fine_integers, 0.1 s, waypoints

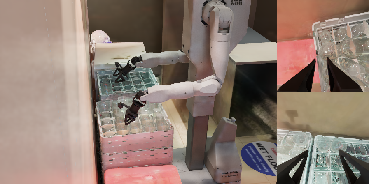R 593 -288 274, 78 -6 -62, 2 -99 13, 89. L 588 245 200, 49 -2 -87, -16 -98 -7, 33. Base. Camera 852 2131 1381, -16 -88 -45, -98 18 0
59311,-28813,27380,27340,1176,13122,8904,58832,24521,20040,-30045,2739,-7880,3277,0,0,0

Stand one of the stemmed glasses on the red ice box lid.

59270,-28843,27362,27319,1184,13102,8904,58924,24468,19548,-30051,2765,-7833,3256,-21,-34,5
